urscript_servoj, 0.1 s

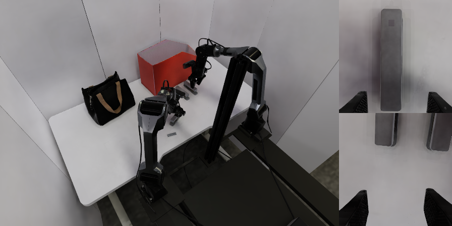R joints 9 108 -80 8 66 0, 355 -195 125, -3 15 -99, 16 -98 -15, 48. L joints -46 107 -67 -7 39 25, 267 10 80, 9 -25 -96, -92 -39 2, 49. Camera -331 437 992, 53 -35 -78, -55 -84 0
servoj([0.1614, 1.8935, -1.4019, 0.1322, 1.1572, -0.0042]) # right
rq_move(132) # right
servoj([-0.8071, 1.8621, -1.1717, -0.1146, 0.6836, 0.4399]) # left
rq_move(131) # left

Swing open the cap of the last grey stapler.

servoj([0.1692, 1.8952, -1.4048, 0.1298, 1.1606, 0.2026]) # right
servoj([-0.7711, 1.8118, -1.0553, -0.2095, 0.5427, 0.5564]) # left
rq_move(129) # left
